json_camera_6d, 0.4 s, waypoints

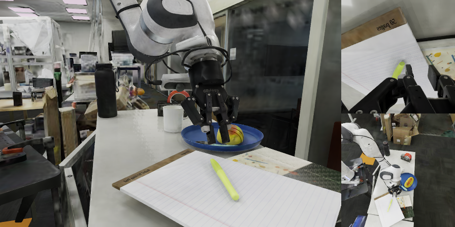R 99 51 497, 14 96 -26, 93 -4 37, 30. Camera 238, 0 -98 -22
{"arm": {"position": [0.099, 0.051, 0.497], "rotation": [-0.341, 0.291, 0.894, 0.929, -0.040, 0.367], "gripper": 0.030}}

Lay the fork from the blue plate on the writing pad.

{"arm": {"position": [0.109, 0.031, 0.555], "rotation": [-0.746, 0.076, 0.661, 0.656, -0.083, 0.750], "gripper": 0.029}}
